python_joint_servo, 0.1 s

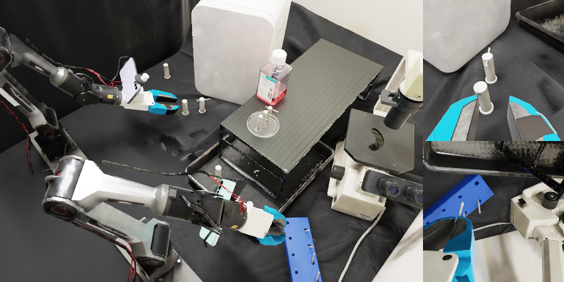R joints -47 57 -33 26 34 -28, 254 -452 115, 60 -30 -74, 80 25 55, 2. L joints -18 80 -16 9 -32 137, 376 106 77, 79 -38 -47, -48 -87 -9, 30. Camera -108 -562 904, 44 44 -79, 71 -71 0
right.servo_j([-0.820, 1.000, -0.567, 0.452, 0.593, -0.497])
right.gripper.move(0.002)
left.servo_j([-0.306, 1.405, -0.272, 0.162, -0.557, 2.392])
left.gripper.move(0.030)

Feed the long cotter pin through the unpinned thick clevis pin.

right.servo_j([-0.661, 0.906, -0.477, 0.434, 0.513, -0.281])
right.gripper.move(0.000)
left.servo_j([-0.288, 1.374, -0.244, 0.247, -0.596, 2.470])
left.gripper.move(0.031)
